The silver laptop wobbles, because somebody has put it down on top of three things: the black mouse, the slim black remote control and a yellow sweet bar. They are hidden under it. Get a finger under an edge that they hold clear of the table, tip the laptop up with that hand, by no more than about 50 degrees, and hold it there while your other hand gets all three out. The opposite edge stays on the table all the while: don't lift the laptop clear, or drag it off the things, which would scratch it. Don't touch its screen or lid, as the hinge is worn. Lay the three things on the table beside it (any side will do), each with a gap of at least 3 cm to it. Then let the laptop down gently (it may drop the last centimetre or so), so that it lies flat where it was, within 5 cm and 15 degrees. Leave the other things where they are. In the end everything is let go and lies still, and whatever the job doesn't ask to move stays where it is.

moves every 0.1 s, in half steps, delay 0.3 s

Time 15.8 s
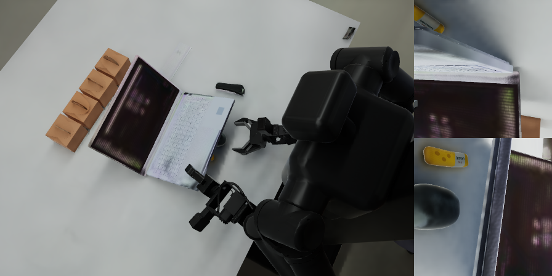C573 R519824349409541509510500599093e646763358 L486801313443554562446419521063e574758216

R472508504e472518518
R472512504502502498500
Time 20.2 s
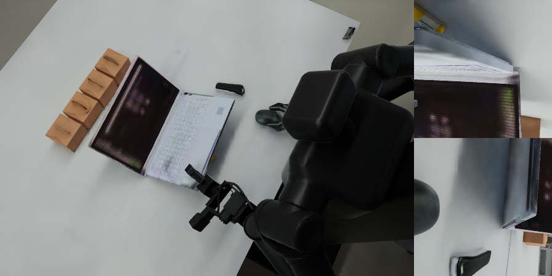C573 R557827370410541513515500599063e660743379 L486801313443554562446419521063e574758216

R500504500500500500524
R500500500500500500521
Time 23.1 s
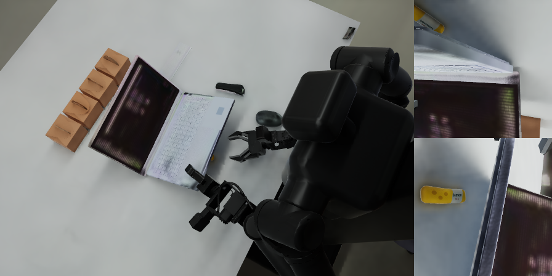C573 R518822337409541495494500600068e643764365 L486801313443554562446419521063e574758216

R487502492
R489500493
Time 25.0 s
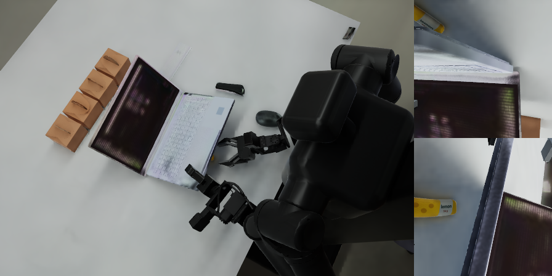C573 R508824332409541491490500600062e635770361 L486801313443554562446419521063e574758216

R471510498e468512518
R470508500
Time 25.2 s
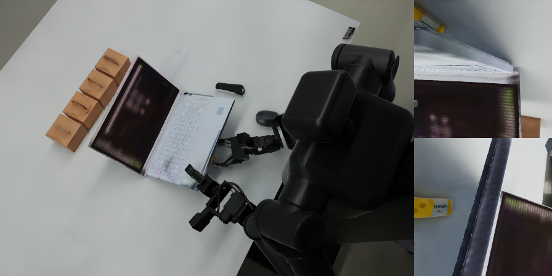C573 R503826332409541491490500599062e631772361 L486801313443554562446419521063e574758216

R480506499
R484504498
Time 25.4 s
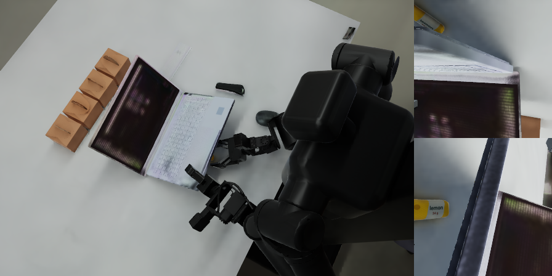C573 R500827331409541490489500599062e628773361 L486801313443554562446419521063e574758216

R486504500e480506517
R486502498e481506521
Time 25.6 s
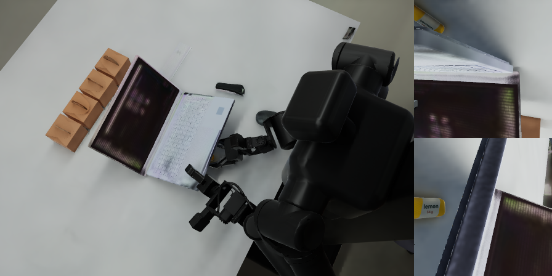C573 R498827331409541490489500599062e625774362 L486801313443554562446419521063e574758216

R488504500
R490504499
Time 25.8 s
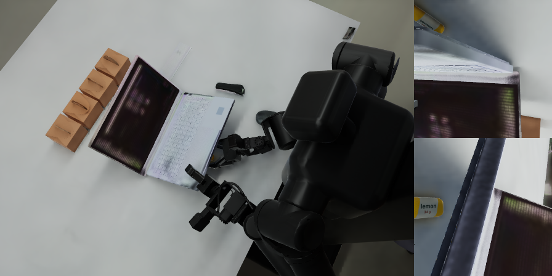C573 R496828331409541490489500599062e623775362 L486801313443554562446419521063e574758216

R490504499
R490500499
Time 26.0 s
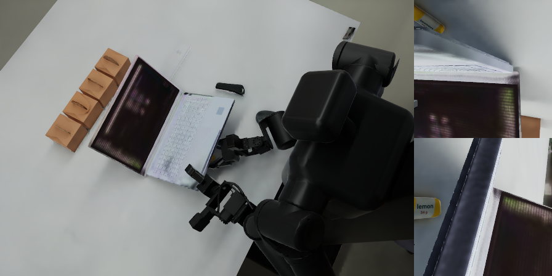C573 R495828331409541490489500599062e621776364 L486801313443554562446419521063e574758216

R494500499498500500460e488502518
R496500501498500500460e489502522
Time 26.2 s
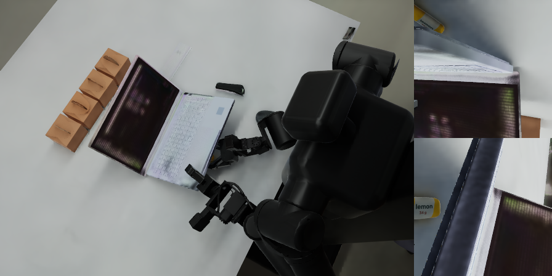C573 R494829331409541490489499599062e620776364 L486801313443554562446419521063e574758216

R498500502502498502460
R500498500500500502469
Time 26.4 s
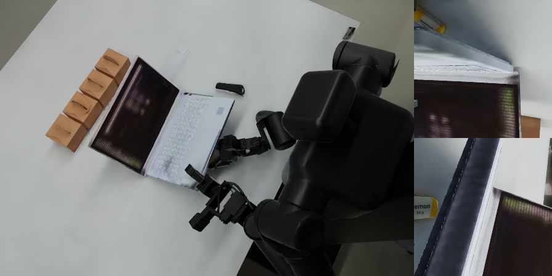C573 R493829331409541490489500599056e619776364 L486801313443554562446419521063e574758216

R500500502500500500476
R500500502500500500476
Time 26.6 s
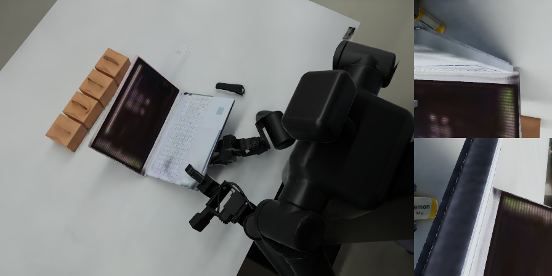C573 R493829331409541490489500599028e618776366 L486801313443554562446419521063e574758216

R500500502500500500476
R523490503
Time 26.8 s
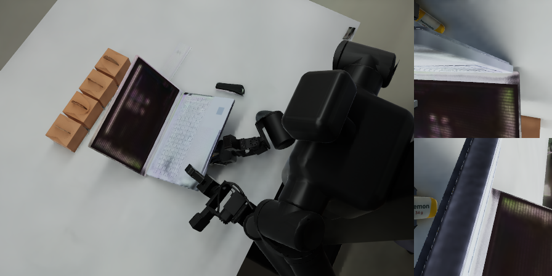C573 R492829331409541489488500599025e618776366 L486801313443554562446419521063e574758216

R545482502
R566488499
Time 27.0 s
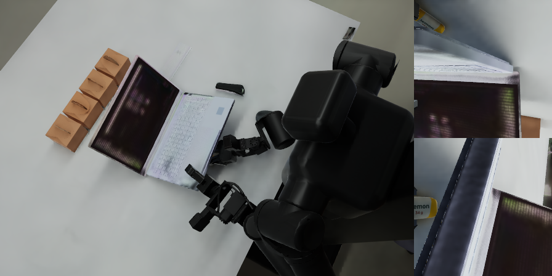C573 R493829331409541489488500599025e618776367 L486801313443554562446419521063e574758216

R572492498
R574496498
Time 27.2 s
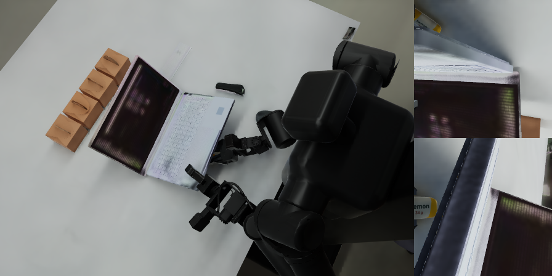C573 R495827331409540490489500599025e621775368 L486801313443554562446419521063e574758216

R574494498
R576494498
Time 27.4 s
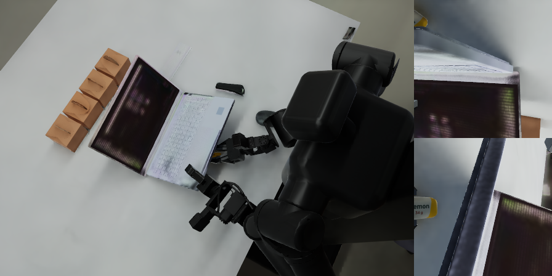C573 R501826331409541490489500599025e626773369 L486801313443554562446419521063e574758216

R576494498
R576496498
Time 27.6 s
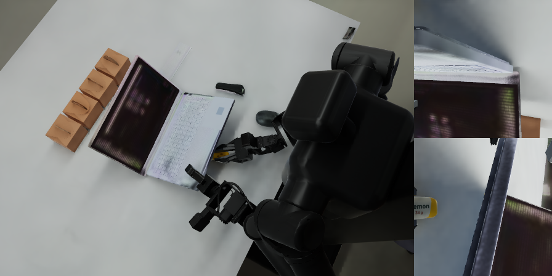C573 R509825332409541490489500599025e632771371 L486801313443554562446419521063e574758216

R576496498
R574496498
